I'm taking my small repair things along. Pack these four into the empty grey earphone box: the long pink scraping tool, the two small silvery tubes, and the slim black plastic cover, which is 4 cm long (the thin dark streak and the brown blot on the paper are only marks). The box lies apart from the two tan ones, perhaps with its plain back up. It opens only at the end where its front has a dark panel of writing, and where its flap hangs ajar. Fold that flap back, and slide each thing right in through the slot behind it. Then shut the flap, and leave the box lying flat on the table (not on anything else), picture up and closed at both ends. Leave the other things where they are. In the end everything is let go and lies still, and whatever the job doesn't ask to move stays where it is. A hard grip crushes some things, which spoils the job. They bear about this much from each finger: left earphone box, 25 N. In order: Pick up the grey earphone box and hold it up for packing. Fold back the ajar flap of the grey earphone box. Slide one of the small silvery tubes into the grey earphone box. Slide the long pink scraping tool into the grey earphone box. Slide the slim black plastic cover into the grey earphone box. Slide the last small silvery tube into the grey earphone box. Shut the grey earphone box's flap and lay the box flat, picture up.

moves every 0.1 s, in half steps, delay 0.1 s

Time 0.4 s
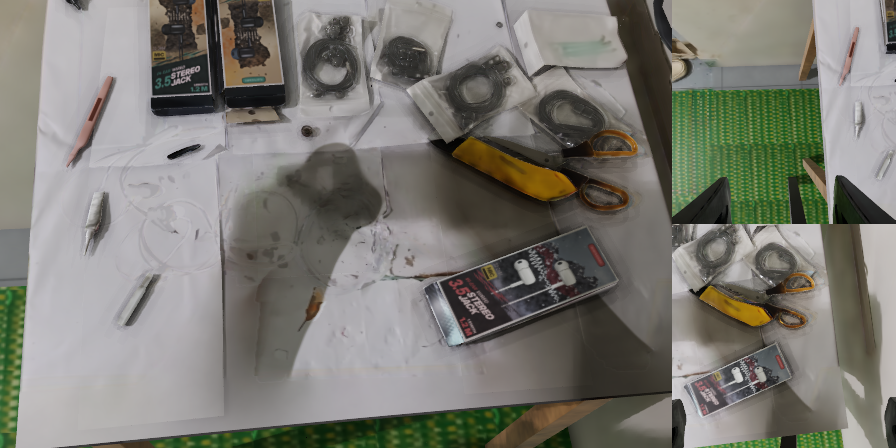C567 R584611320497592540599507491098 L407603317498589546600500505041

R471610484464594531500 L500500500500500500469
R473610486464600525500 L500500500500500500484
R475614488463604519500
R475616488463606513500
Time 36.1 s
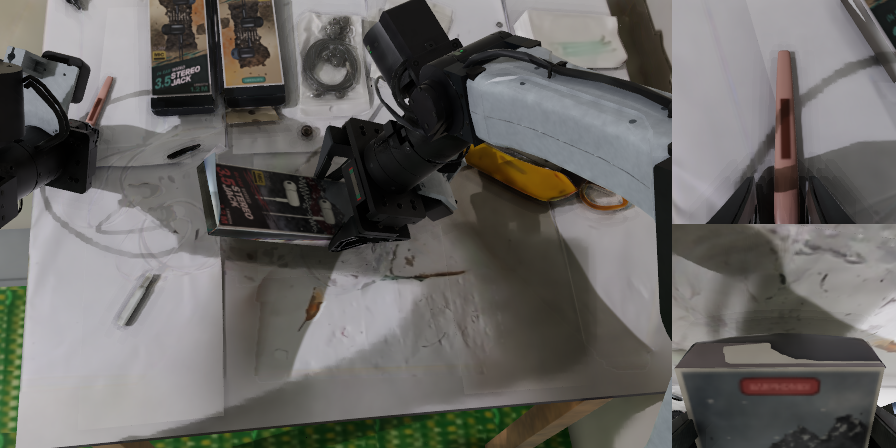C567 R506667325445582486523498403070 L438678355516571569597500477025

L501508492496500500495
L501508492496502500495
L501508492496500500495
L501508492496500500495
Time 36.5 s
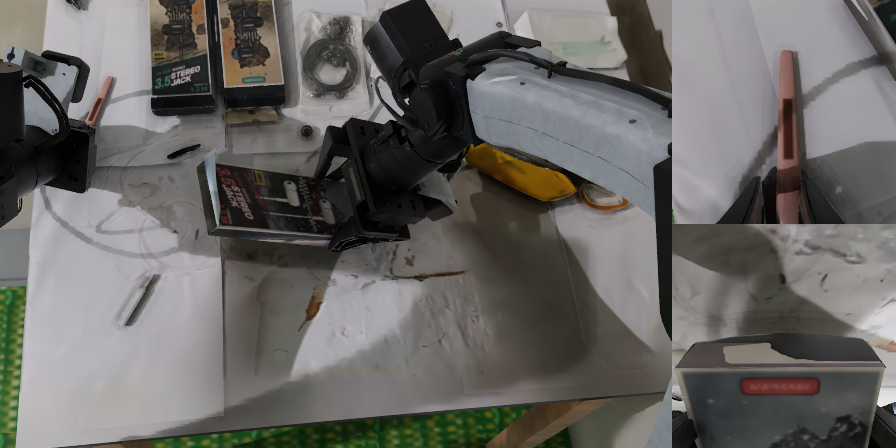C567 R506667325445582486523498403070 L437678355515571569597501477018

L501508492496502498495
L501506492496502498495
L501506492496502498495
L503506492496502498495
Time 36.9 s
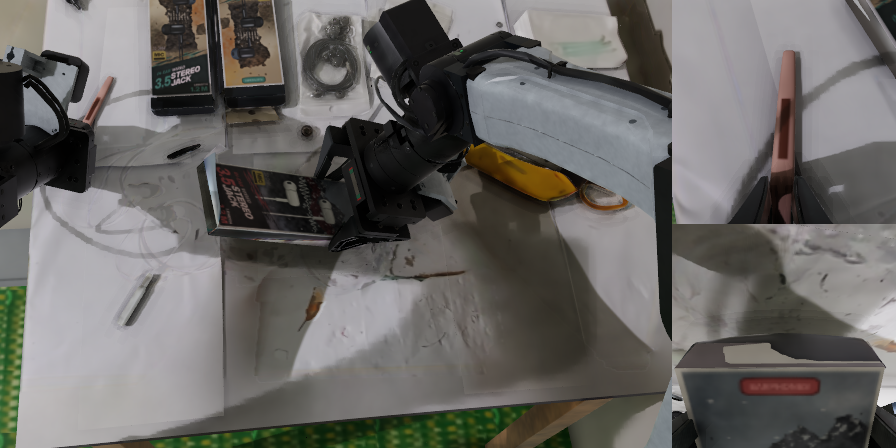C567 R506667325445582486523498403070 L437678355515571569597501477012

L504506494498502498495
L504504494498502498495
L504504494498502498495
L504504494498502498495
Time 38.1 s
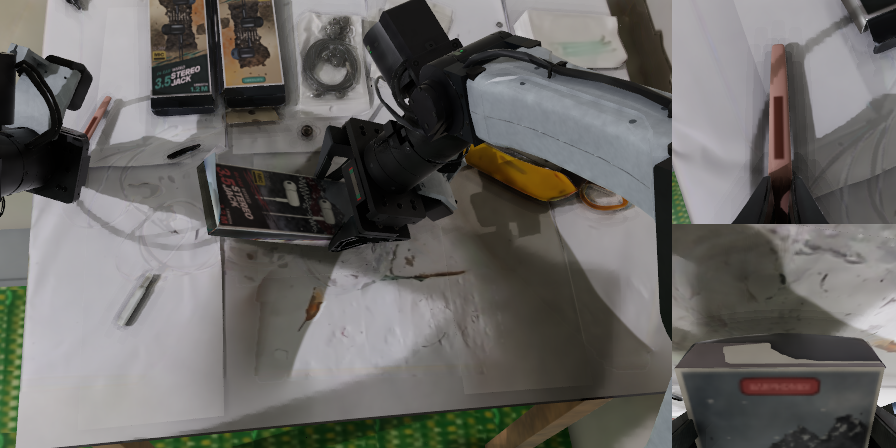C567 R506667325445582486523498403070 L439672347518582554595501468011

L527364440485566537500
L524386426479570538500
L522388424479574534500
L524378426482578529500
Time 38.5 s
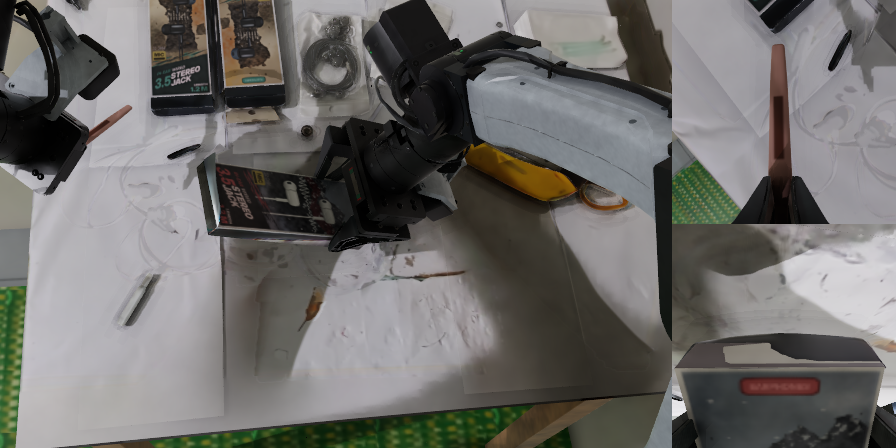C567 R506667325445582486523498403070 L445655336519592534579506438011

L526376428488584525500
L526384428488588521500
L539404437491582517500
L550420450493574513500
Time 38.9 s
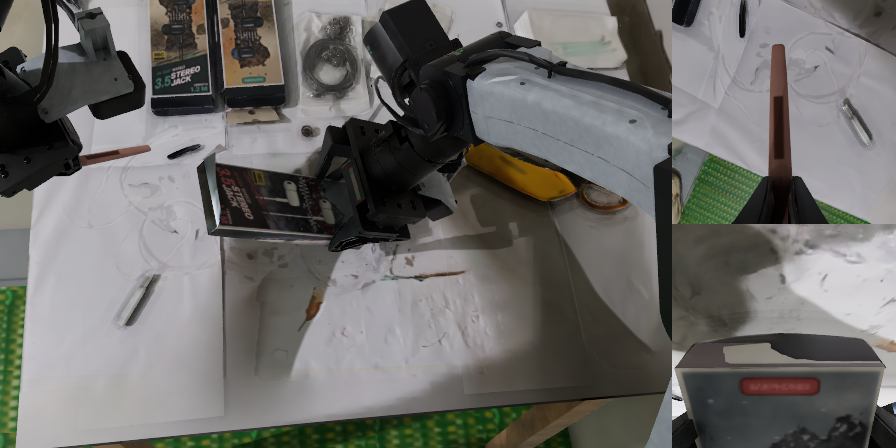C567 R506667325445582486523498403070 L450639324518598512548502412011

L556448477501552508500
L554464502506532504500
L534474519514514499500
L518472531520506496500
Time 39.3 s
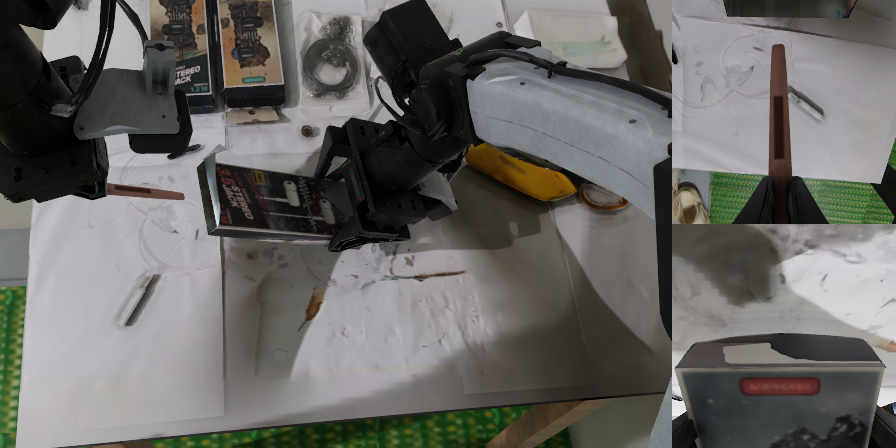C567 R506667325445582486523498403070 L458635316514599497523493403011

L511468535524502494500
L509466537526502494500
L509466539525502492500
L509466541525502492500
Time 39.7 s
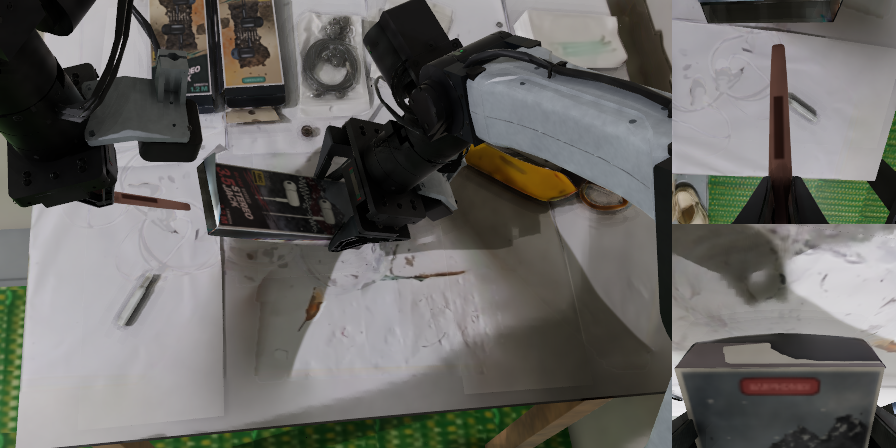C567 R506667325445582486523498403070 L459636316513599495521492403011

L509470537524502494500
L506476530520502494500
L501484518514500497500
L499488510510500499500
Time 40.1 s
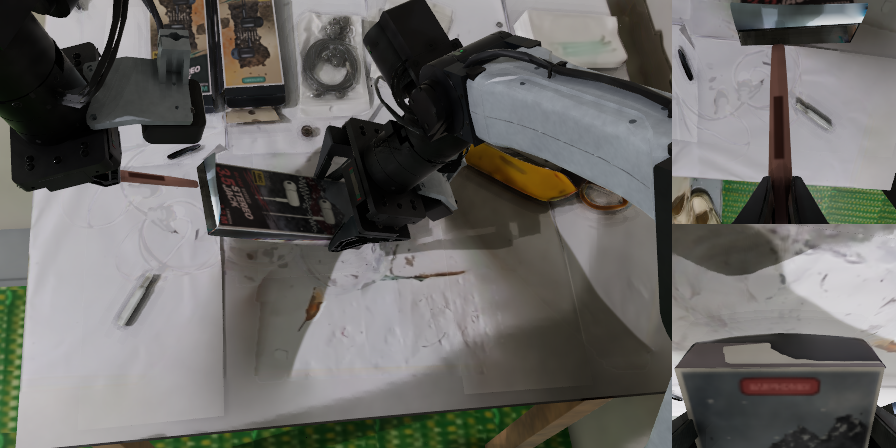C567 R506667325445582486523498403070 L461633319516599502520498402011

L496494506
L496498502
hold
hold
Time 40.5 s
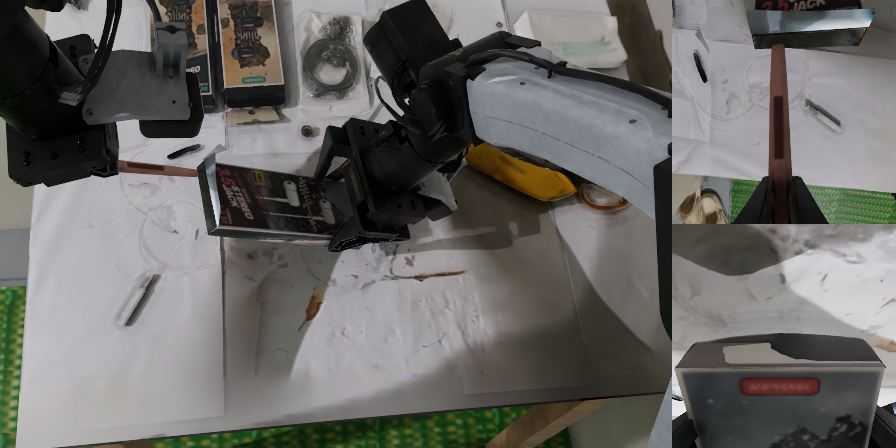C567 R506667325445582486523498403070 L461632320516599505520502402011

hold
L502504498496498504500
L504504498497498508500
L508506495495498512500
L510512495493496517500
L509518493491496513500
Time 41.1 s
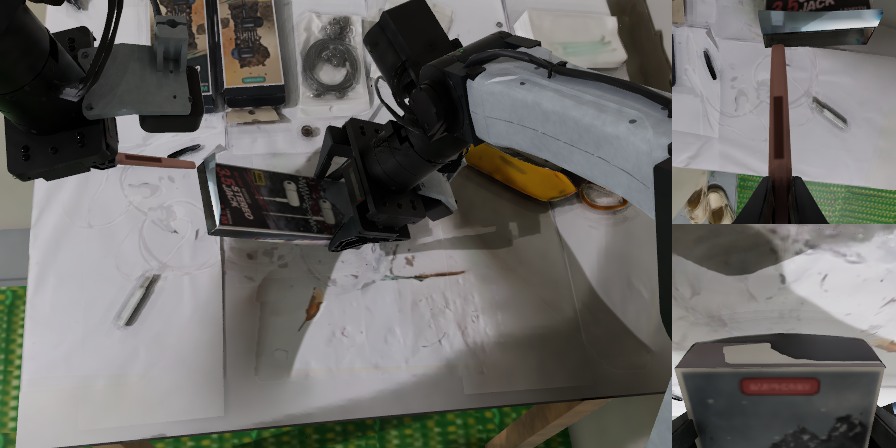C567 R506667325445582486523498403070 L461630321514599508520505402011

L506522494491496511500
L502518496492496507500
L504516496492496505500
L504516494492498505500
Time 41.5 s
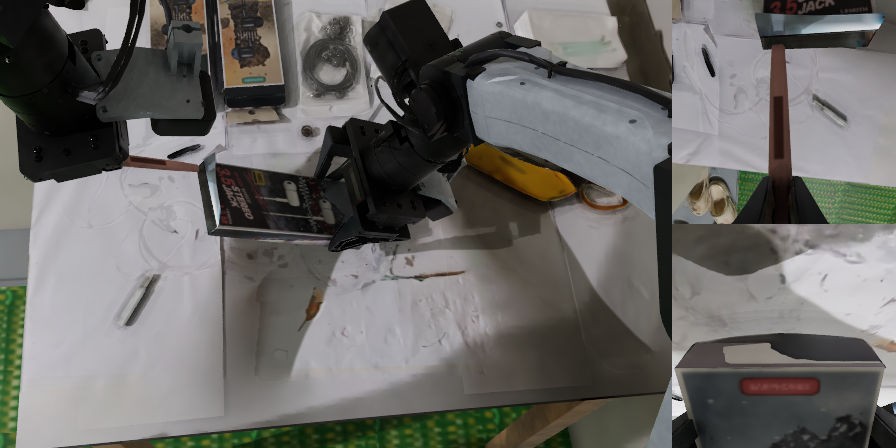C567 R506667325445582486523498403070 L461631321511599508520505402011

L506516494492498505500
L506516494492498505500
L506516494492498505500
L504514496492498503500
L502508498
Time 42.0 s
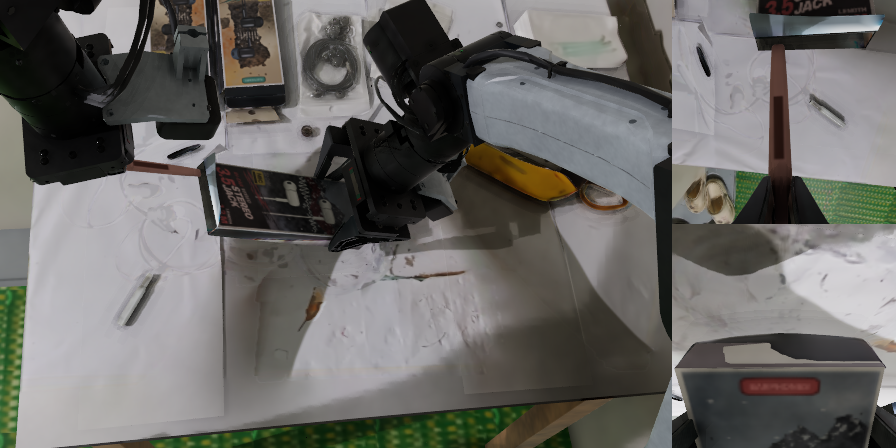C567 R506667325445582486523498403070 L462632321509599506521504402010

hold
hold
hold
L502502500
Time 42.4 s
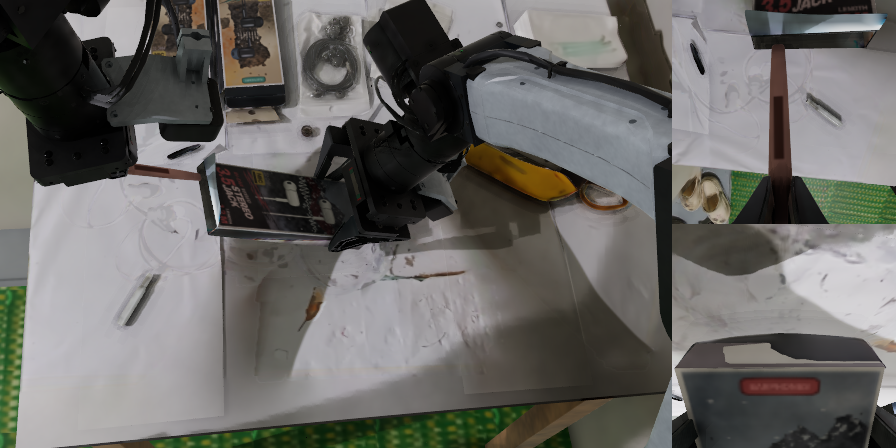C567 R506667325445582486523498403070 L462633321508600504521502402010

L506504502
L508506501
L510508501
L512510503
L512510505
L516514505
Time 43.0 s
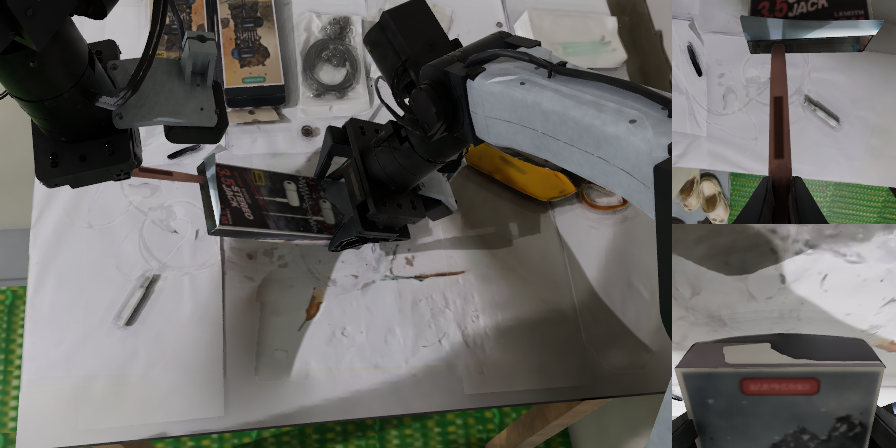C567 R506667325445582486523498403070 L463633320508600503521502402010

L521516506
L527520510
L533526511
L537530515
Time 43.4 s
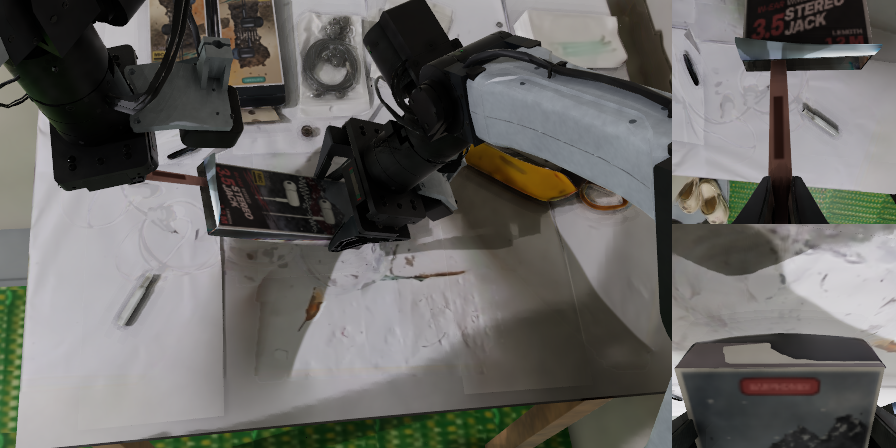C567 R506667325445582486523498403070 L466635321508600503521501402010

L539530515
L539530517
L539528517
L533524517
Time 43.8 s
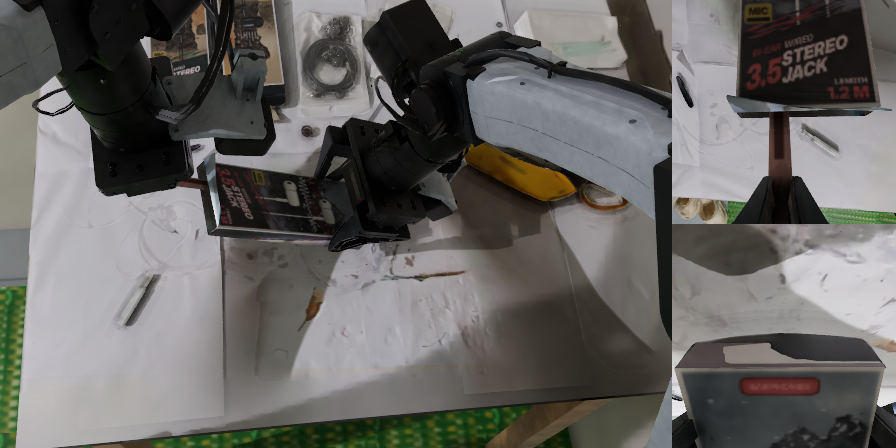C567 R506667325445582486523498403070 L471640321508600502520500402010

L529518516
L519510515
L511504513
L507500511
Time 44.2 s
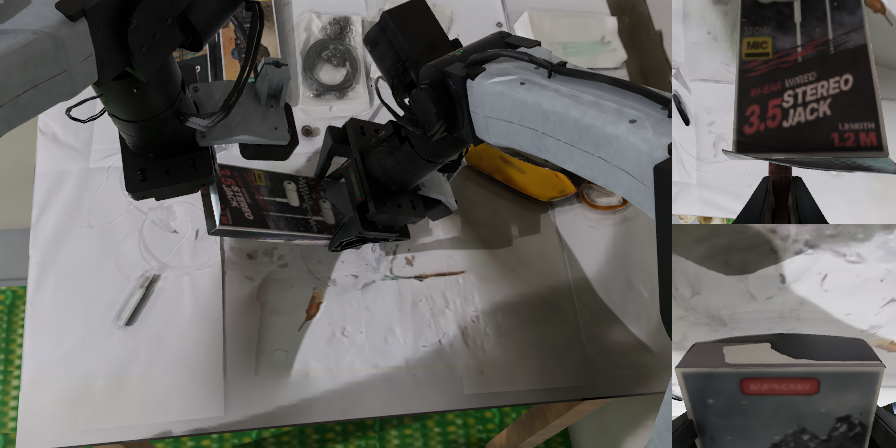C567 R506667325445582486523498403070 L475643322508600502521500402010

L505500510
L503500508
L503502508
L502502506
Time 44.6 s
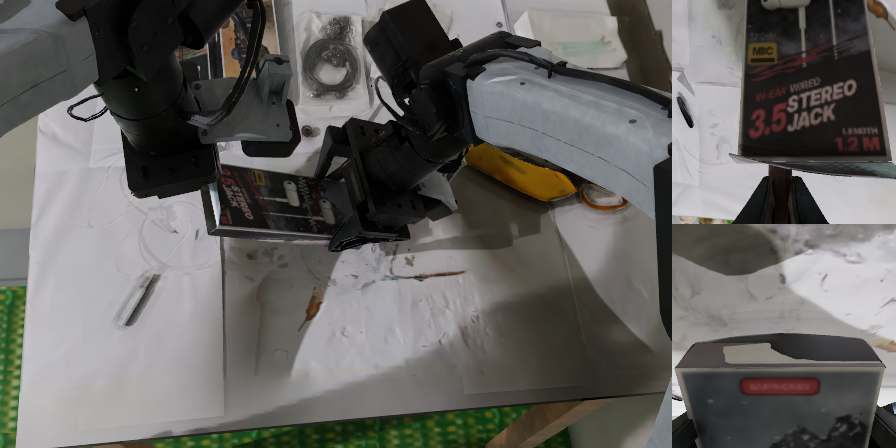C567 R506667325445582486523498403070 L476643323509600503521501402010

L500502504
hold
hold
hold
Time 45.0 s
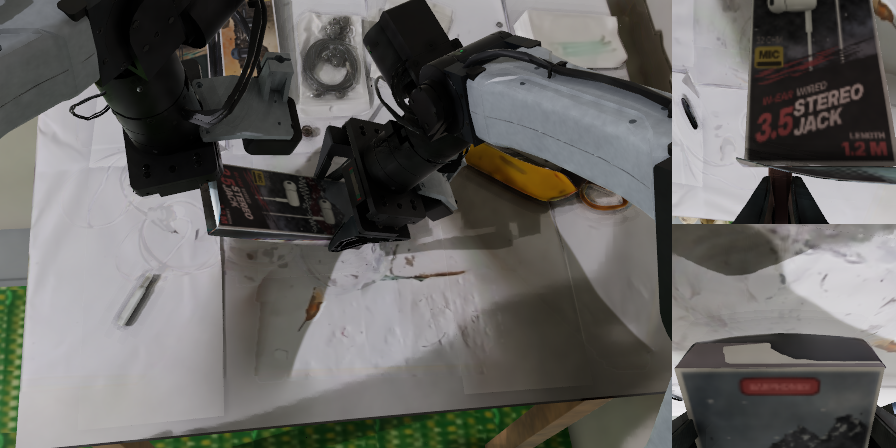C567 R506667325445582486523498403070 L476643324509600504521502402010

hold
hold
L500500498500500500515
L500500498500500500515
L500500498500500500510
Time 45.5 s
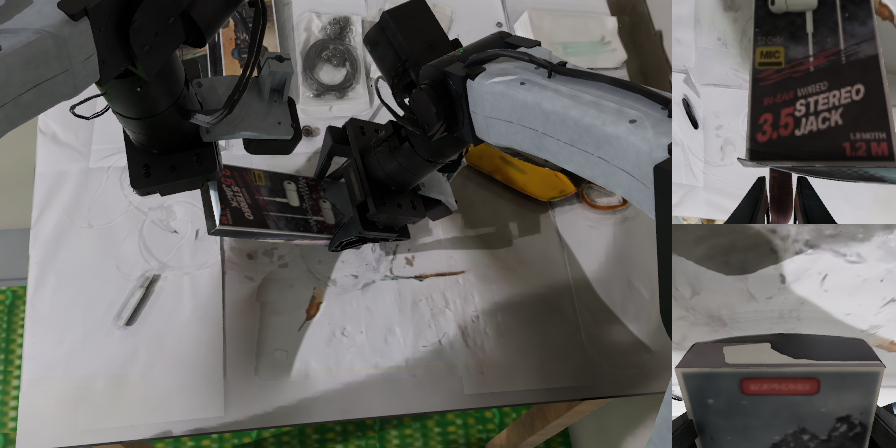C567 R506667325445582486523498403070 L476643324509600504521502402024

hold
hold
hold
hold
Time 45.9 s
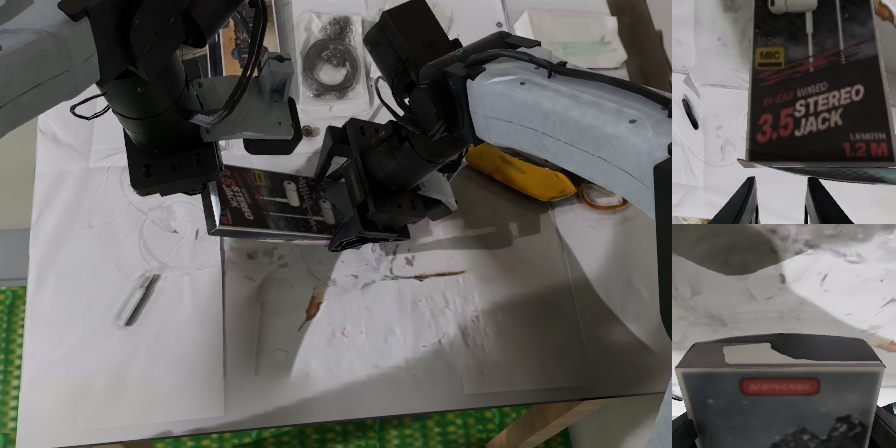C567 R506667325445582486523498403070 L476643324509600504521502402025

hold
L474500498500498498500
L448498496500496494500
L436520523504480472500
